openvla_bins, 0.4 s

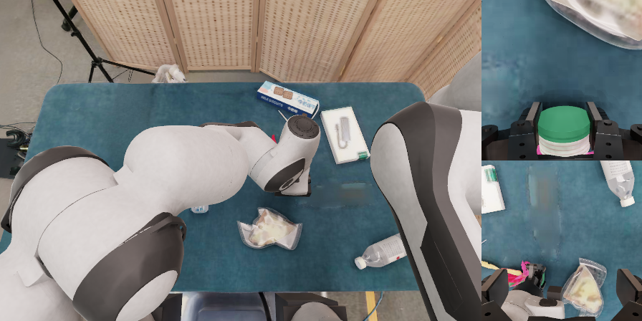R 280 20 529, 2 36 93, 0 93 -36, 85. L 135 90 872, 1 49 87, -100 -2 2, 35. Camera 870, -1 -36 -93

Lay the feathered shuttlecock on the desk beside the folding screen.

128 128 128 128 128 128 255 128 119 105 128 128 128 105
